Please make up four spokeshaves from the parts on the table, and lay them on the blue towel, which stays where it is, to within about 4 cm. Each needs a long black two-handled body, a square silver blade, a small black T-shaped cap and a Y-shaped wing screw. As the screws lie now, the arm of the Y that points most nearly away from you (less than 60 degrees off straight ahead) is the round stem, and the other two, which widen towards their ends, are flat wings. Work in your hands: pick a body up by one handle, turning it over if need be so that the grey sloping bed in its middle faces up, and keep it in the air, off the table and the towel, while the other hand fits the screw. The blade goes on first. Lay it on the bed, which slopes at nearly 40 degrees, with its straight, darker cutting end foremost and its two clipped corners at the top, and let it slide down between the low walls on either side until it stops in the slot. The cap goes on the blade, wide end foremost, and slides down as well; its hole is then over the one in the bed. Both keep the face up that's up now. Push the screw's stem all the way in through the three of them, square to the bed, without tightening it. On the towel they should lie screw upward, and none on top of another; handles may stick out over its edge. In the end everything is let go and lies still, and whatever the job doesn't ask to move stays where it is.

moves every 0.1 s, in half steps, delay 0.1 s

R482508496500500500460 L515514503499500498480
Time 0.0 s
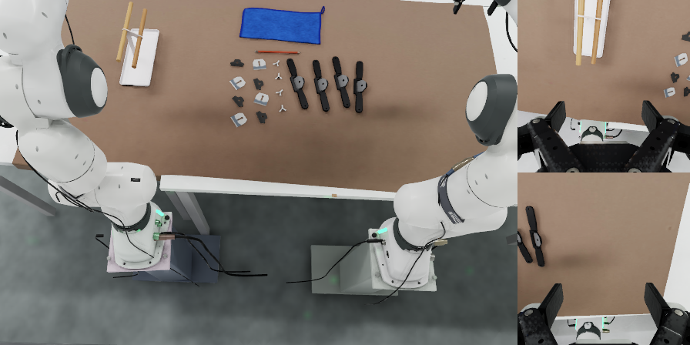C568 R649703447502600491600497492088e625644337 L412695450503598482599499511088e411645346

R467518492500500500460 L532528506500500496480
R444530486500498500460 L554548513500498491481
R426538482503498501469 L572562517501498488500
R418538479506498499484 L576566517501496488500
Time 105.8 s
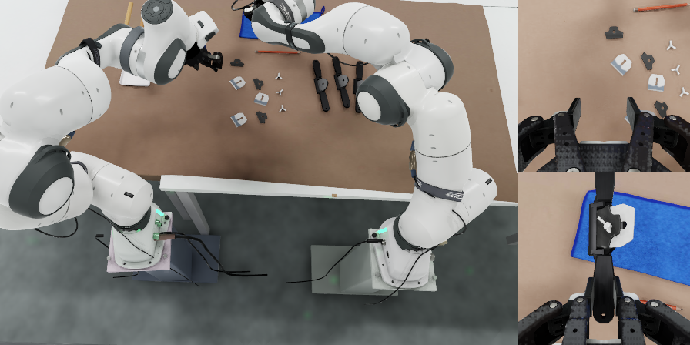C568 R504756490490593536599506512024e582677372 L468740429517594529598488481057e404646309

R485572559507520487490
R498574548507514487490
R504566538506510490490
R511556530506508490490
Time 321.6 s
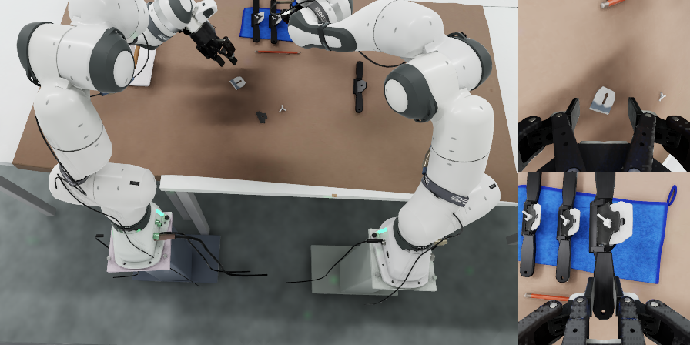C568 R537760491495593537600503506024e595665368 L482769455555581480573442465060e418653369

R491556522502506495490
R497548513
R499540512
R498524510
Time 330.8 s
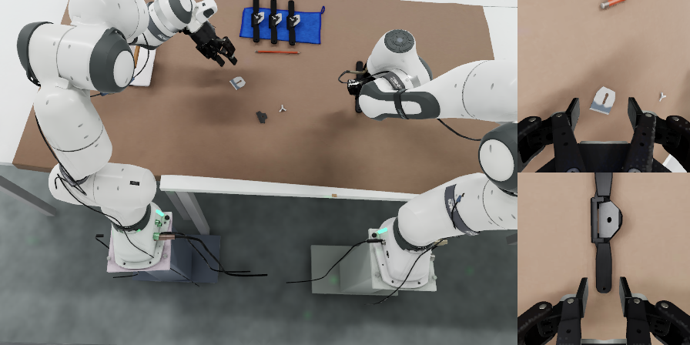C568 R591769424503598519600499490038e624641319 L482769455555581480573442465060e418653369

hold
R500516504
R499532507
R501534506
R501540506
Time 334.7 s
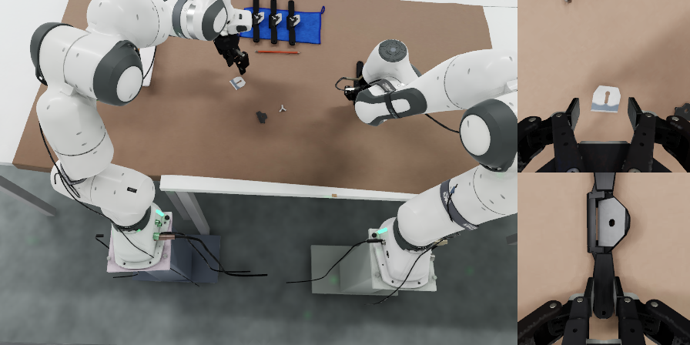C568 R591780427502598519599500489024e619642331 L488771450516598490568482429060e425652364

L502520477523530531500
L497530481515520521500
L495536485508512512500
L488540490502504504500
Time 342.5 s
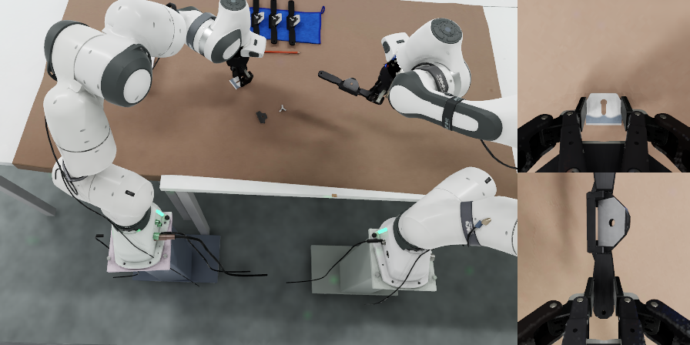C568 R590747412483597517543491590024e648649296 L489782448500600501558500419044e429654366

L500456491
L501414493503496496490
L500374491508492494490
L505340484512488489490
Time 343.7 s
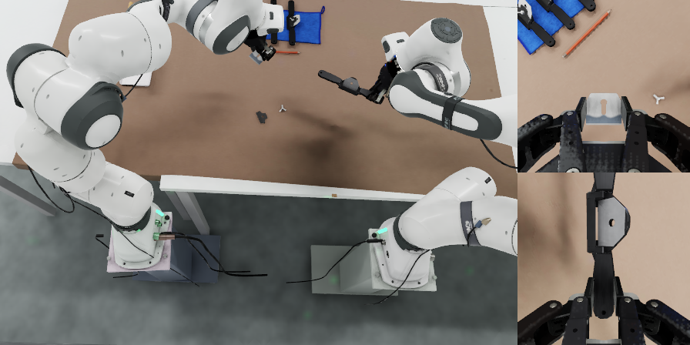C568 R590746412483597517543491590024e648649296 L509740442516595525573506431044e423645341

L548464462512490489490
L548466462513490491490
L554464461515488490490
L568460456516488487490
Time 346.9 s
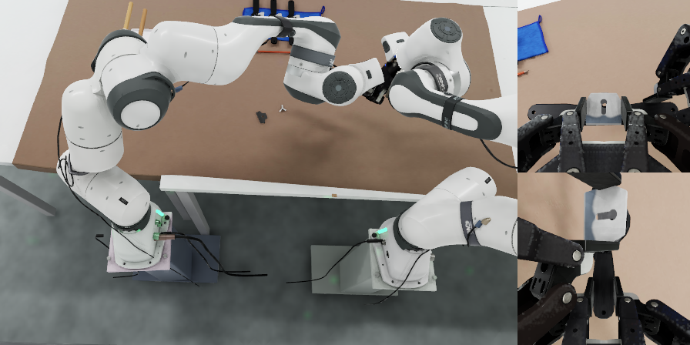C568 R590746412484597517543491590024e648649296 L576739419531574560589500454044e445657359

L507494510504496503490
L505490509504496503490
L504490507504496503490
L503490505
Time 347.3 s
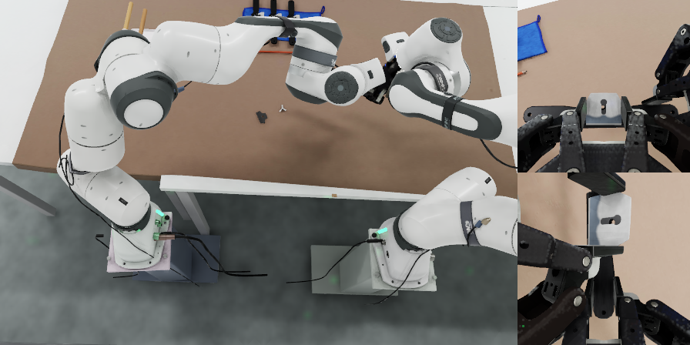C568 R590746412484597517543491590024e648649296 L577739420530574560589501454044e446658360

L504496503
hold
hold
hold
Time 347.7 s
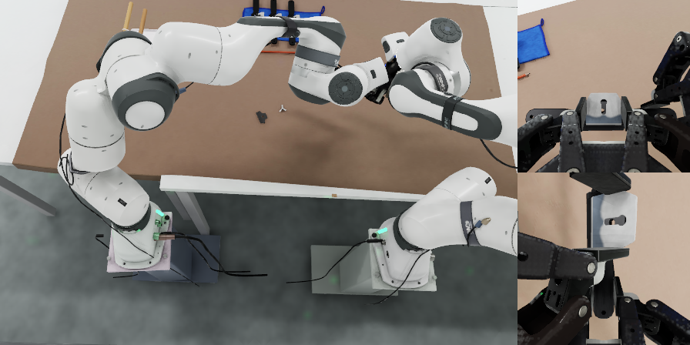C568 R590746412484597517543491590024e648649296 L578738421529574561590502455044e447658359

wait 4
L499502503
L500506504
L502510508
L503512510
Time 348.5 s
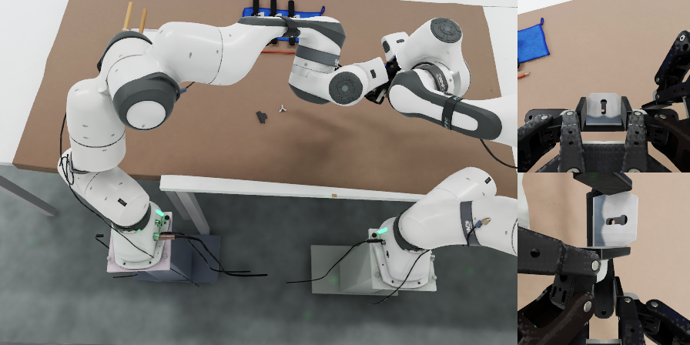C568 R590746412484597517543491590024e648649296 L578739421528574561590502456044e447658360

L504514512
L505514511
L506510508
L506506504
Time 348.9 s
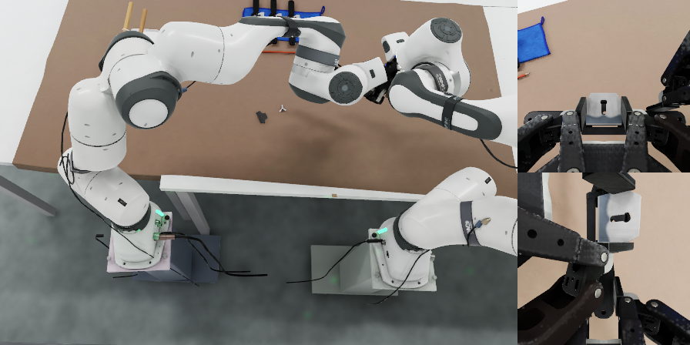C568 R590746412484597517543491590024e648649296 L577741423528574561590503456044e448659361

L505502502
L504500500
L504500500
L504500500
L504500500
L504500500
L504500500
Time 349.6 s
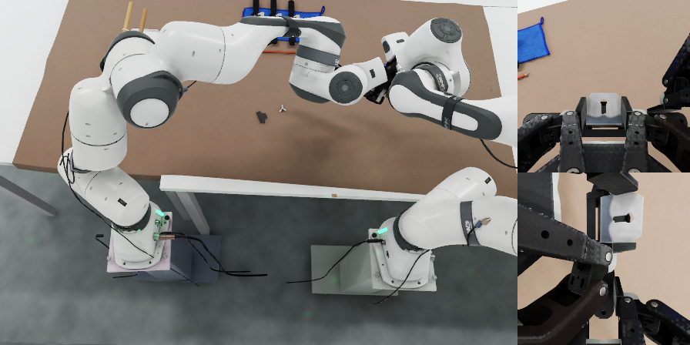C568 R590747412484597517543491590024e648649296 L578741423528574561590503456044e448659361

hold
hold
L502502499
L502502499
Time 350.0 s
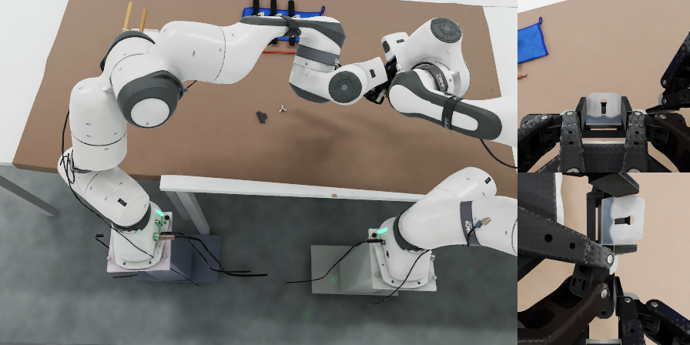C568 R590747412484597517543491590024e648649296 L578741423529574561589502455044e448660361

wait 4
L500500500499500498514
L500500500499500498510
L500500500499500498510
L500500500500500500505
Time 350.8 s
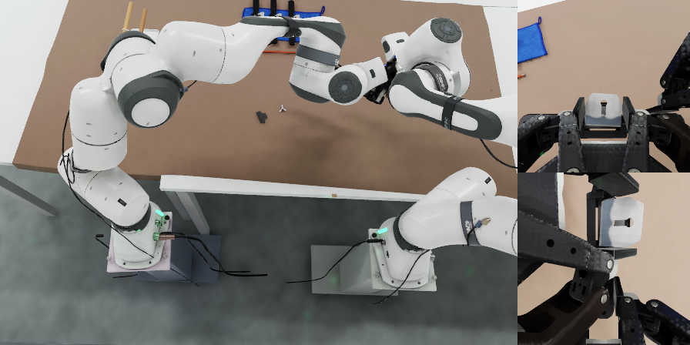C568 R590747412484597517543491590024e648649296 L578741423529574561589501455051e449660361

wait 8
L489488492
L480474483
L451456478500502504500
L421440473500502509500
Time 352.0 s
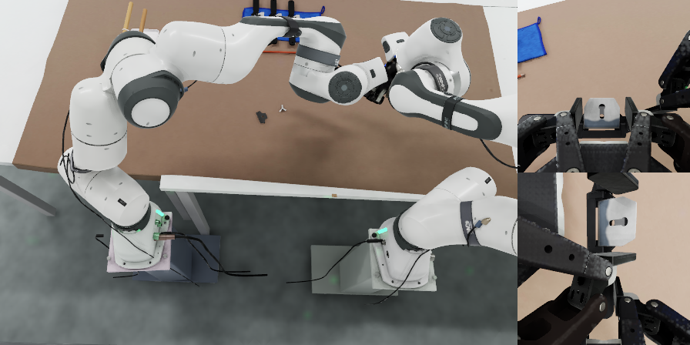C568 R590747412484597517543491590024e648649296 L579741423530574561589501455053e448659361

L391448471499504516500
L368462471499504521500
L378480472498504519500
L381506469497506521500
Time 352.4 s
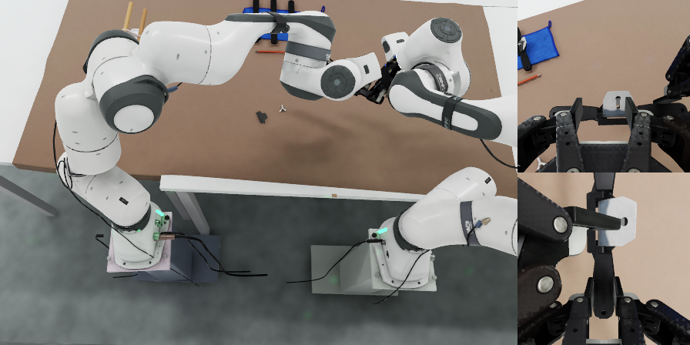C568 R590747412484597517543491590024e648649296 L568733421526575561588507454053e441653354

L385524464498508523500
L387536463497508524500
L386542462495508525500
L386544462496508527500
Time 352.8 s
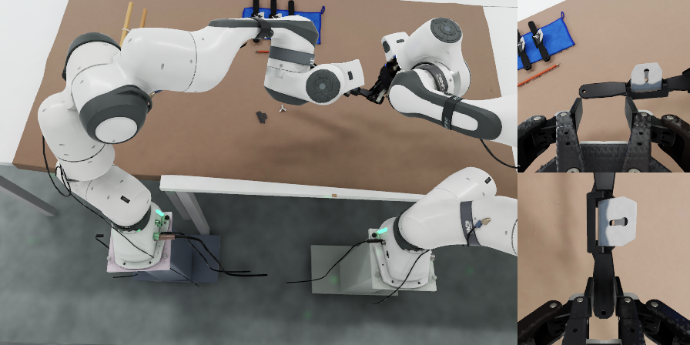C568 R590747412484597517543491590024e648649296 L557737418521577560586515451053e436649348

L390544464498508526500
L389544462498508526500
L389546462498508526500
L390544464498508526500
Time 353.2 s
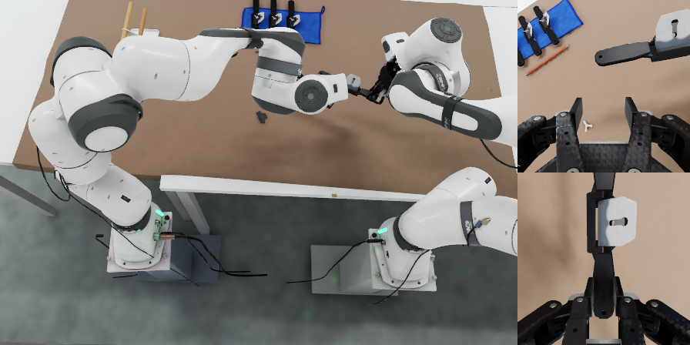C568 R590747412484597517543491590024e648649296 L545745414513579559582525448053e433647344

L389542467498508528500
L389542467497506529500
L389542467498506526500
L387542468498506526500
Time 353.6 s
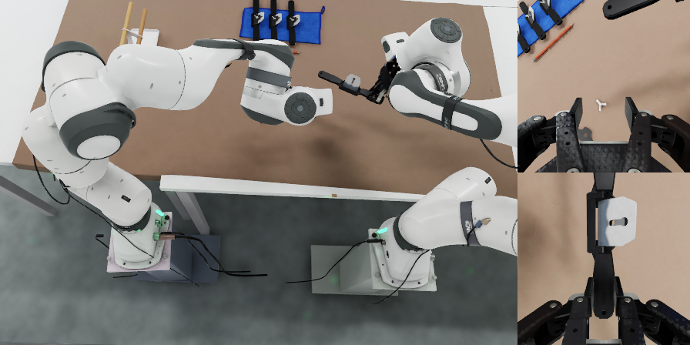C568 R590747412484597517543491590024e648649296 L534753410506581558575535444053e430646340

L383542470498504528500
L386538471498504526500
L409522479499502521500
L417516482500502518500
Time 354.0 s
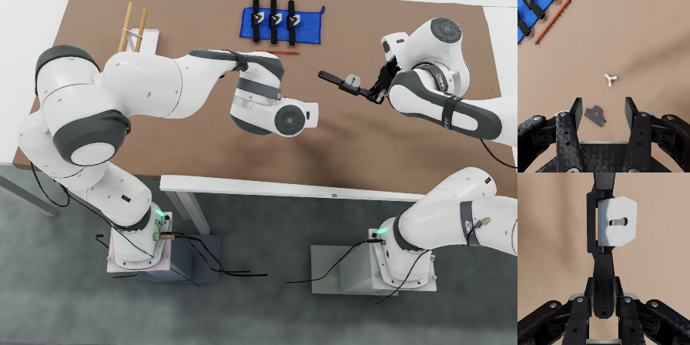C568 R590747412484597517543491590024e648649296 L522761407499582558569543441053e428645337

L422512484501500515500
L423512485501500515500
L427510485500500513500
L434506489500502513500
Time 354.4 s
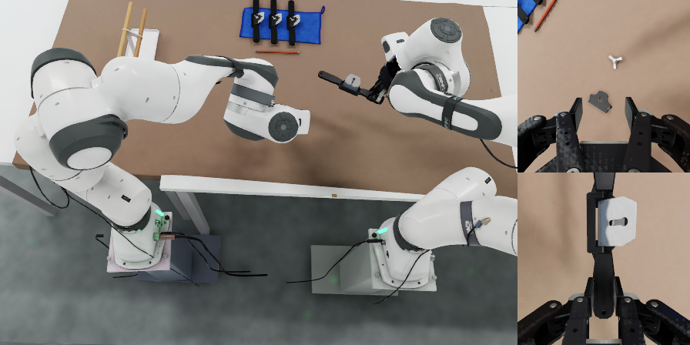C568 R590747412484597517543491590024e648649296 L515766404495582557566546440053e427645335

L444500491501500511500
L447498493502500508500
L450496494502500508500
L450498494502500508500
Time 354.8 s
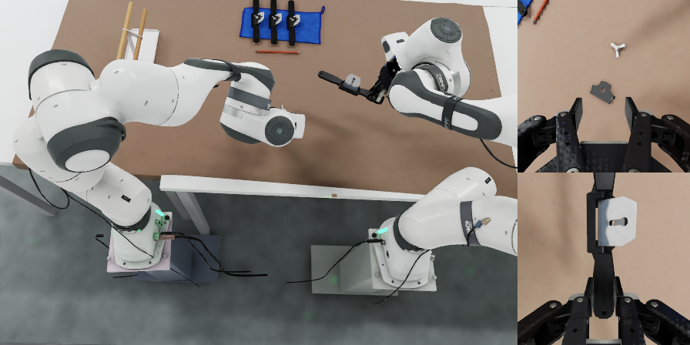C568 R590746412484597517543491590024e648649296 L512768403493582557564548440053e427645334

L450498494502500508500
L450498494502502508500
L455494496501502506500
L461492498503500505500
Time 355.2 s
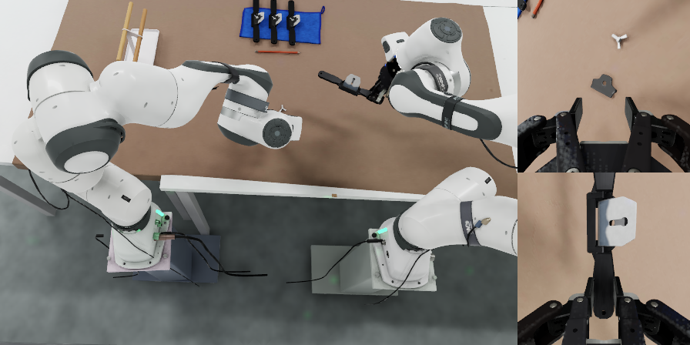C568 R590746412484597517543491590024e648649296 L509769402491582557563549440053e426645333

L466488499
L469488500
L469488500
L469488500
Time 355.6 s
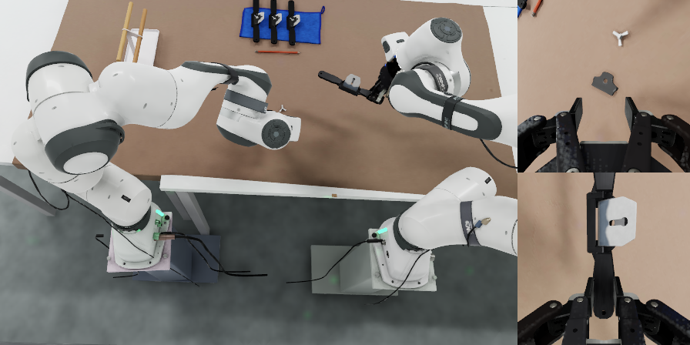C568 R590746412484597517543491590024e648649296 L509769402491582557563549440053e426645333

L472488498
L481488498
L489492497
L498496496
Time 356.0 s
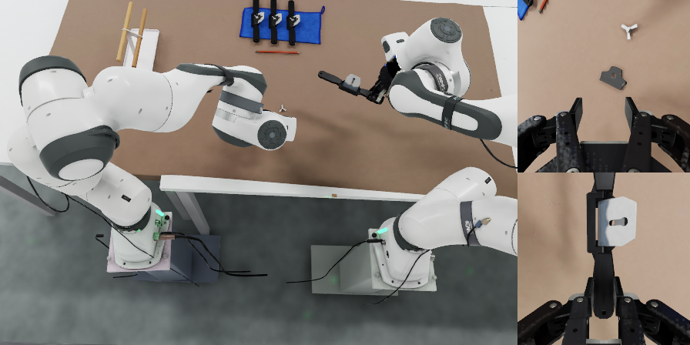C568 R590746412484597517543491590024e648649296 L504768403489580559562552441053e424644330

L504502495
L507506496
L507508496
L506506499
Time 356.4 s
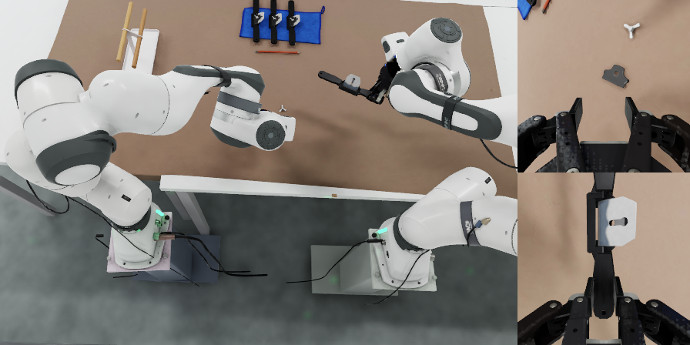C568 R590746412484597517543491590024e648649296 L504767402490580559562552441053e423644328

L504506500
L504506500
L504506498
L504506498
L504506498
L504506498
L504506498
L504506500
L504504500
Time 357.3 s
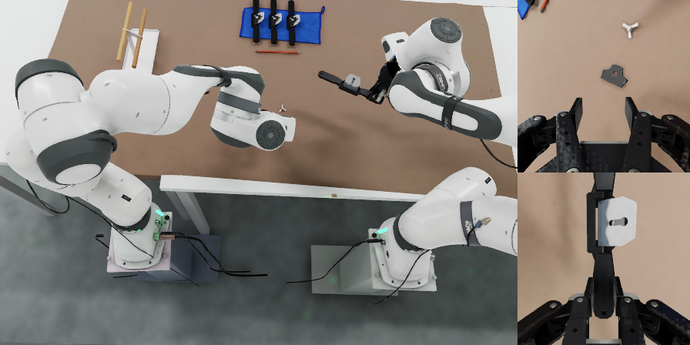C568 R590746412484597517543491590024e648649296 L504768402490581558562551440053e424644328

L504500503
L504498503
L504496503
L504496503
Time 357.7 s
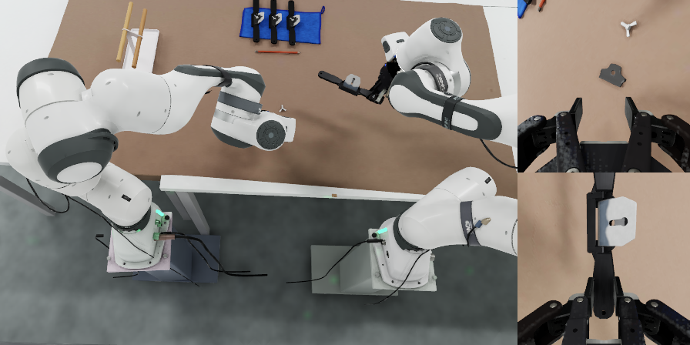C568 R590746412484597517543491590024e648649296 L505768402490581558562551440053e424644329

hold
hold
R499500498501498502490 L505502511487508500500
R497500499505496504490 L511504521473514500500
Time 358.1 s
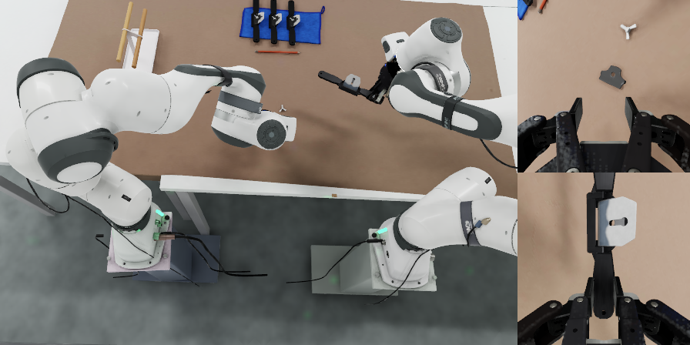C568 R590746412484597517543491590024e648649296 L505768402490581557562550440053e424644329

L516504532462520499500
R500502496 L517502538457522499500
R501504493 L521506536454524499500
R503506492 L523508531454524499500
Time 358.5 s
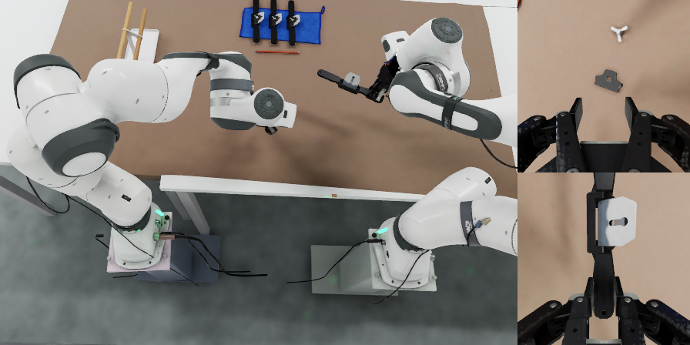C568 R590746413483597519542490590024e648649296 L507768406494591541555537425053e424644332

R501504493 L525512528454524499500
R501502493 L528514524454524499500
R499500494 L524522521455524500500
R500498496 L523526519453524501500
